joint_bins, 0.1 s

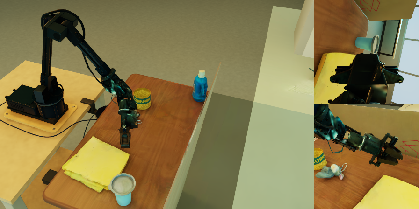R joints 6 15 35 -88 60 46, 328 -101 92, 37 -83 -42, 20 -37 91, 12. Camera 600 -584 730, -26 70 -67, 94 35 0

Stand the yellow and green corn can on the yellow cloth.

132 123 126 146 124 115 58
